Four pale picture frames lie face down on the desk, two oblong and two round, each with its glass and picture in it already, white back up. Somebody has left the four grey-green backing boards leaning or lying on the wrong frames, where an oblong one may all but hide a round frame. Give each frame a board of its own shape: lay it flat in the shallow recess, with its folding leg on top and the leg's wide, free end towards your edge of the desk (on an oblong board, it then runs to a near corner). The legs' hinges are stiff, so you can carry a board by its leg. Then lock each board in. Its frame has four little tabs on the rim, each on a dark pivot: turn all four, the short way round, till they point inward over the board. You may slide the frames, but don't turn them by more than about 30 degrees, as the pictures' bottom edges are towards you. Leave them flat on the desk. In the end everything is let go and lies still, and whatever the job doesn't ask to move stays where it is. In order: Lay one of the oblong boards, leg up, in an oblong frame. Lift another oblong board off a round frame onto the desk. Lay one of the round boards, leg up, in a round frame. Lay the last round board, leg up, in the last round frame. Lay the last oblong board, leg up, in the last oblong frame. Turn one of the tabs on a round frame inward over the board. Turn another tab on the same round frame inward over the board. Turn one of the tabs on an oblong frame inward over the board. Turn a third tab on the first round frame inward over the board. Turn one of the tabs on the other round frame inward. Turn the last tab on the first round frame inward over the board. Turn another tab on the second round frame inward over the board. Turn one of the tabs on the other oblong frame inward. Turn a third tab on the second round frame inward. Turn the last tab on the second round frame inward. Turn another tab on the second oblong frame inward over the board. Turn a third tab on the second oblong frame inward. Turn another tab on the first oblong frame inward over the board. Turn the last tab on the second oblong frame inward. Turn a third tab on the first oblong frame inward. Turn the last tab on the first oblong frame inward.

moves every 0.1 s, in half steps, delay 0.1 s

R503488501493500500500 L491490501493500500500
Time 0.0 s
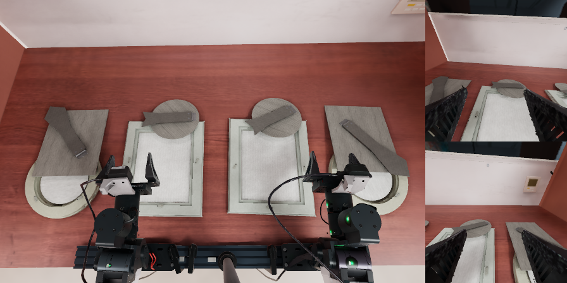C570 R575657302508509599600498493093 L445656302495507600600497505093

R504478500487500501500 L484478500486500499500
R505464501473498502500 L478464502474502499500
R504448502472498503500 L480444503471506499500
R501446506467496504500 L483444506467510499500
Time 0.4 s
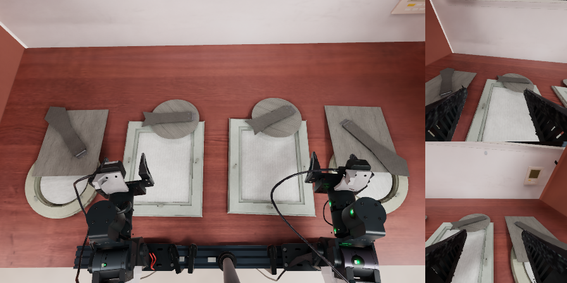C570 R576657302509524597600498492093 L440658302490522597599497511093

R500450507464494503500 L484446508467514499500
R501448506464494503500 L483444510467514499500
R502448508467494504500 L484444512468516501500
R501446509469494503500 L482444513469516503500
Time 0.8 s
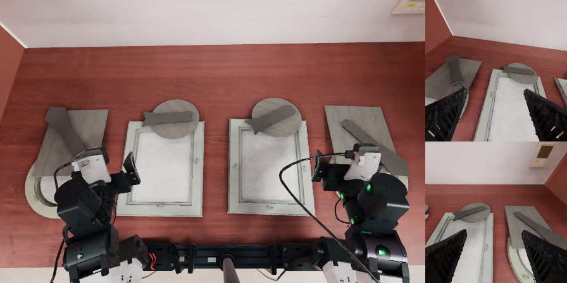C570 R577653302507549587600498493093 L434654301490549587599496514093

R502448511467494504500 L478444514469514503500
R502450511466494502500 L473444514470512504500
R505450511468494501500 L467446515468510505500
R505452511468494501500 L464448515468510505500
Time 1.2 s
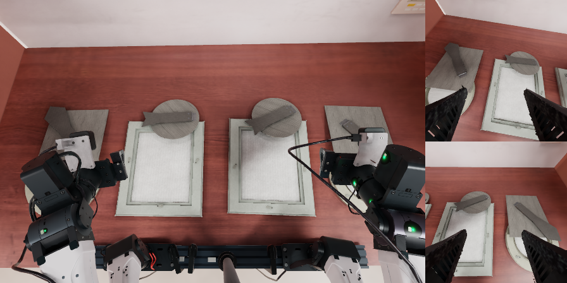C570 R577649301504570571600499495093 L429650301494570571599495513093

R507452512468496501500 L460448515468508505500
R507452512468496501500 L457452514467506508500
R510454513468498501500 L453454512467506508500
R510458513474498499500 L456456513473506509500
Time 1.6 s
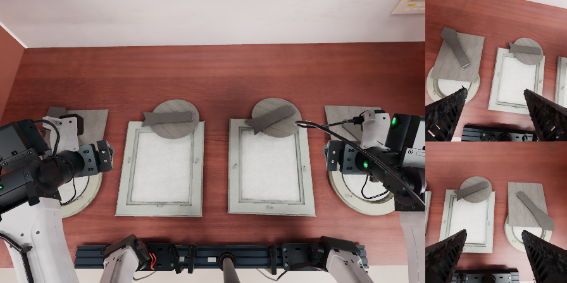C570 R578645301501587549600500498093 L424646301499587550599494512093

R510462513480498498500 L461462512477504509500
R508474509490500499500 L473472509489504509500
R508480509 L480478510499504510500
R506484506 L489482505502504508500
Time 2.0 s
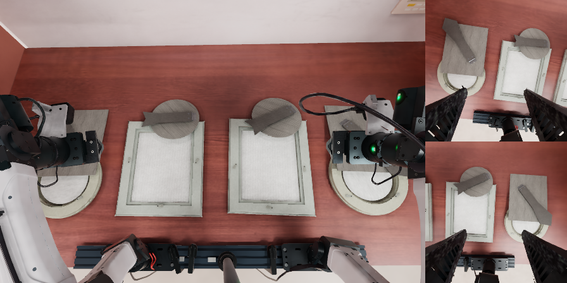C570 R578642302499593537600501499093 L420643302499593537599497511093

R506486506 L491484505503502505500
R506486506 L492484507505502504500
R508488505 L492484507505502504500
R507490503 L494488506
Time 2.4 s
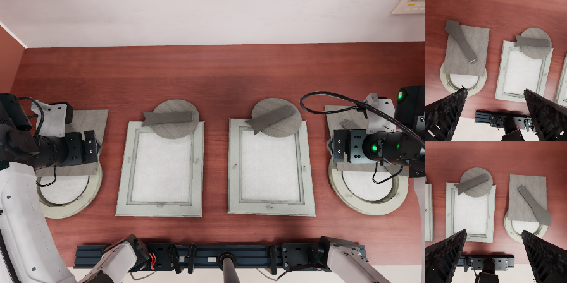C570 R578641303499593538600501499093 L419642302498593537599498510093

R504496502 L498494504
hold
hold
hold
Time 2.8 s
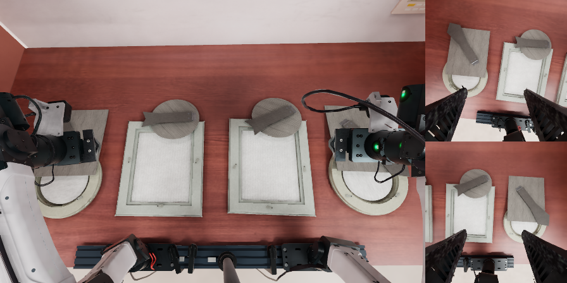C570 R579640303500592538600500499093 L419641302497592538600499510093

hold
R513514511498494501474 L484512512498494501474
R527530521496486500474 L468526524497488502474
R537546534494478501487 L454544533495480503487
R537558541493470504500 L450556533494474501500
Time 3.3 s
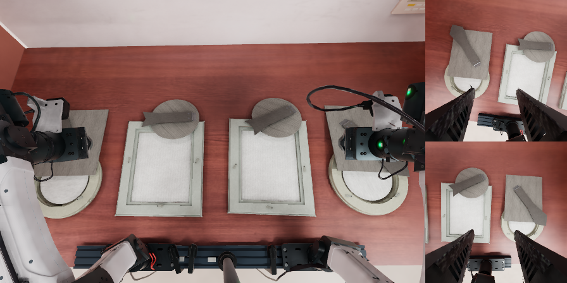C570 R583642305501593537600499499067 L415643306494592539599501511067

R533562539492468507500 L451564527490472499500
R531566535492464507500 L452574522485470495500
R529566536492464507500 L451576523485470495500
R529564536492464507500 L452574522486470497500
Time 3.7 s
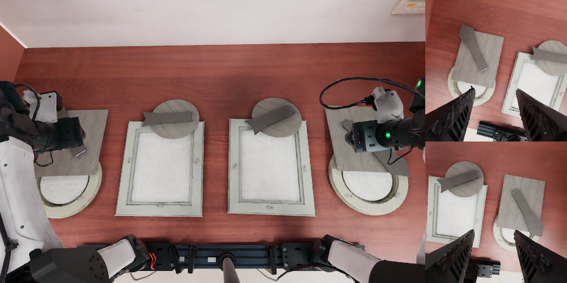C570 R592651311496595531599500511067 L406650313488593536597504523067

R531562540494464506500 L452572522486470497500
R535554546497466507500 L451570523487468498500
R536548548500466504500 L450564526490470499500
R536550548499466505500 L446556530491468501500
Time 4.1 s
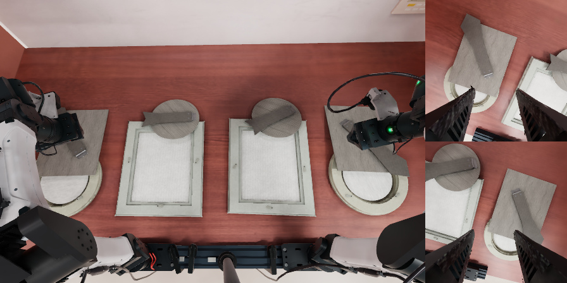C570 R599662317490597523597504525067 L398662319486595528594504535067

R537550545498466504500 L443550533493468500500
R536550544498468504500 L444550534494468501500
R536550539498470504500 L446550530494470501500
R532546537498472504500 L452546529494472501500
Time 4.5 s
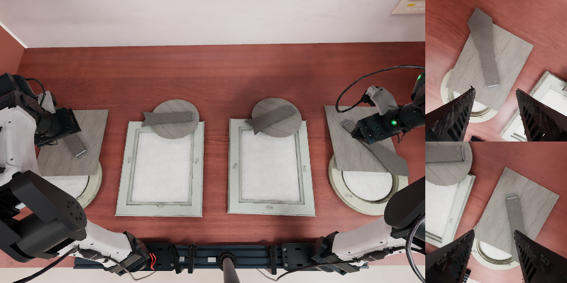C570 R607671324486598517592506539067 L389671325482596522588506546067

R529542532498474504500 L456538524496474500500
R521536527498478504500 L463532520496478500500
R513526518498484504500 L472524515498482501500
R510522513499486503500 L477520512498484501500
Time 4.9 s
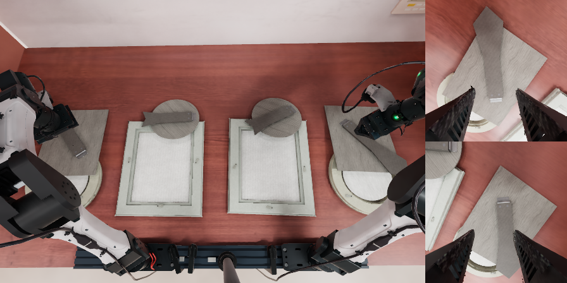C570 R613677330485598514587507549067 L383678329480597517583508555067

R509520511499488503500 L482520509497486499500
R508520509498490504500 L482518509497486499500
R505520509498492504500 L485518507497488499500
R504520507497494502500 L488518503497488499500
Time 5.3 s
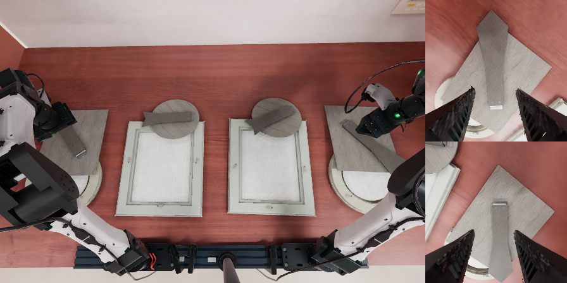C570 R615680332484598513584507554067 L380680332479597516581508558067

R506518506497494502500 L489518502496490500500
R506520506495494503500 L488518503496490500500
R504518502497496502500 L491516501497490499500
R500514500 L495512496496492498500
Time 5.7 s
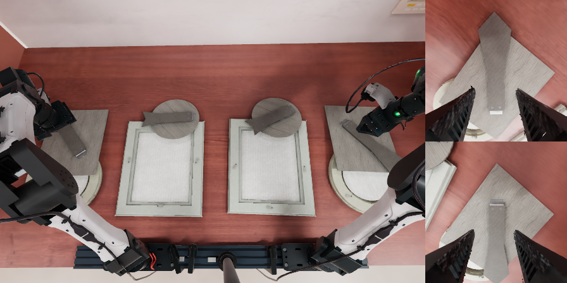C570 R617681333484598511582507556067 L378682333478597514579509560067

R496510498 L499508494497494499500
R496508498 L500506496497494499500
R496508498 L500508496497494499500
R496508498 L500508496497494499500
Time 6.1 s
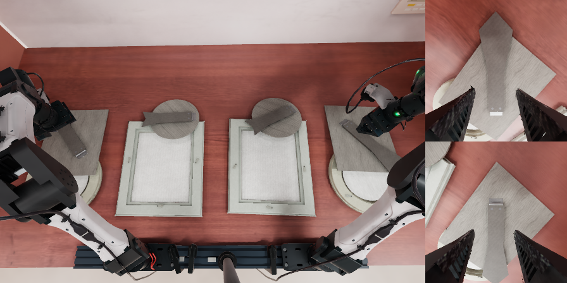C570 R617682333484598511582507557067 L378682333478597514579509561067

R496508498 L500508496
R496508498 L501504497
R496508498
R496508498
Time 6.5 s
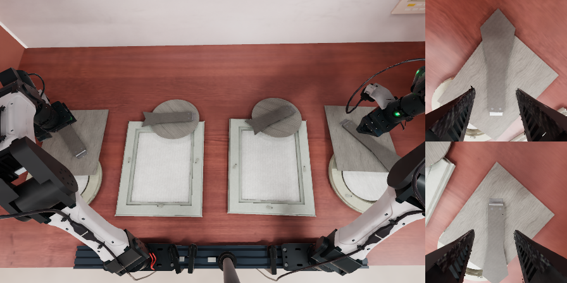C570 R617682333484598510582507557067 L378683332478597512577509563067

R496506498
R496504498
R496502498
R496502498
R496502498
R497502499
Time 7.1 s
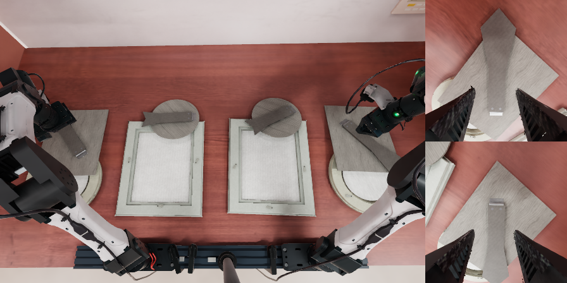C570 R617683333483598510582508557067 L378683332478597512577510563067

hold
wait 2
R500514500 L502516499
R500530500501498502500 L502532496
R500540500 L503546493
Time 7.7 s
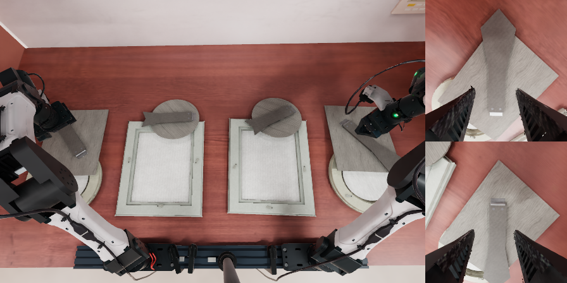C570 R616684332482598509582509557067 L377683333477596513577509563067

R501538502 L510556485493500497500
R500532500 L510554485492500495500
R501524502 L508546486493500497500
R502516503 L508534486
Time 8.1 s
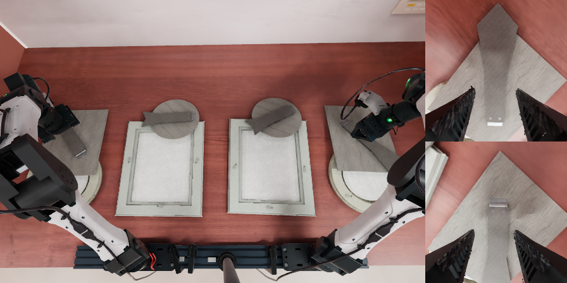C570 R616690332481598509581510557067 L377689333477597513577509563067

R502514503 L508530486
R502514503 L507530489
R504516502 L507534489
R504512502 L508532486
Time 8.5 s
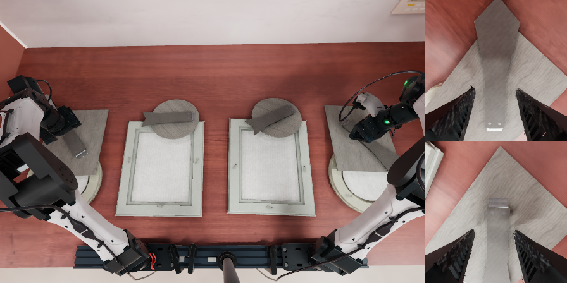C570 R616693332481598509581510557067 L377691333477596513577510563067

R504512502 L508530486
R503512505 L506528487
R502510503 L507526489
R502506503 L508524486
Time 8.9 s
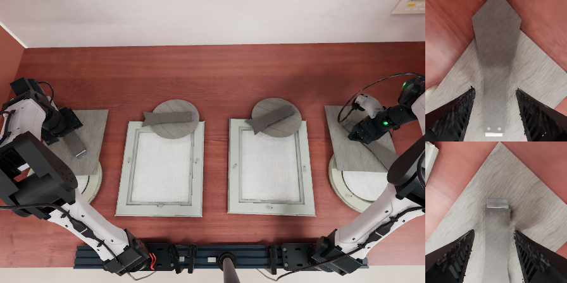C570 R616695332481598509581510557067 L377693333477597513577510563067

R502502503 L508520486
R502502503 L506518487
R502502503 L507518489
R502502503 L507518489
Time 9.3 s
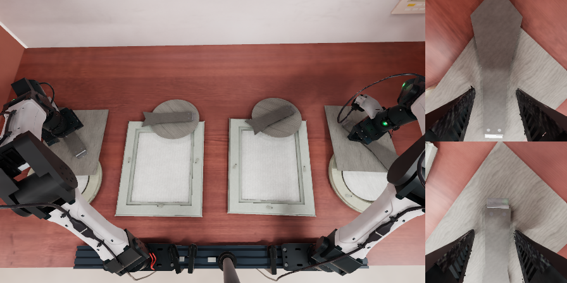C570 R616695332481598509581510557067 L377694333477597513577510563067

L505512490
L503506493
hold
hold
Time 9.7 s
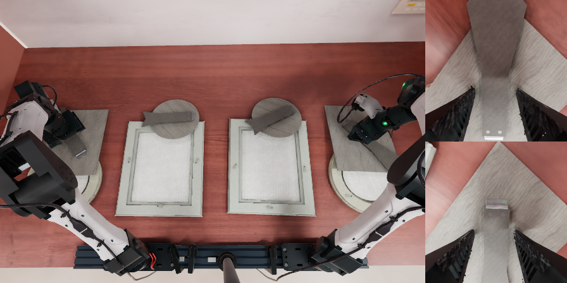C570 R616695332482598510581510557067 L378696331478597511577510563067

hold
hold
R500504500500500500460 L500500500500500500460
R500506500500500500460 L500502500500500500460
R499504498498500501460 L500502500500500500460
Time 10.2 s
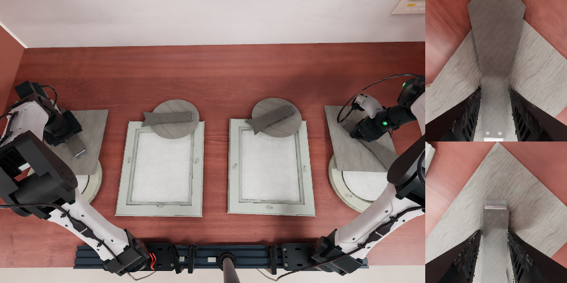C570 R616695333482598511581509557042 L378696331478597511577510563043

R498506497498500501462 L503502501502500499461
R498504497498500501462 L502502499502500499461
R498504497498500501462 L502502499499500498461
R498506497
R498504497
R497492495 L502488499
R497478495 L502474499
R494454501501498502490 L502450499503502498490
